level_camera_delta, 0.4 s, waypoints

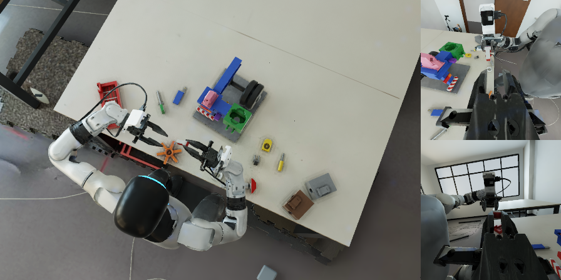R -69 1148 257, -83 -38 41, 38 15 91, 16. L -148 1151 273, 87 30 -40, -38 -12 -92, 31. Camera 1398, 0 97 23, 100 0 0

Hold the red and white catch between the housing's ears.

R586452518510506543484 L530480510551507482501
